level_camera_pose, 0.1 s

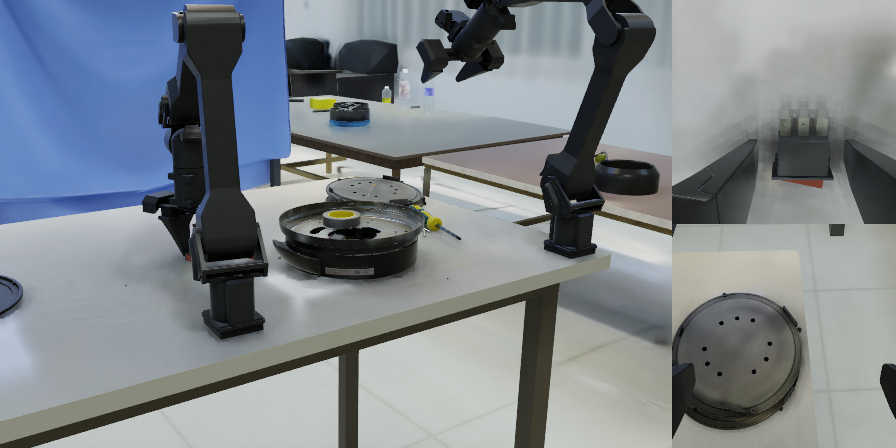R 216 113 1468, -40 67 63, 85 2 52, 86. L -235 370 1127, 0 100 -2, 82 -1 -57, 40. Camera 385, 0 28 96, 100 0 0
R554528617460567563585502552086 L441593532500600498582499443040

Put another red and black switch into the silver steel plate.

L441593532500600497582499443014
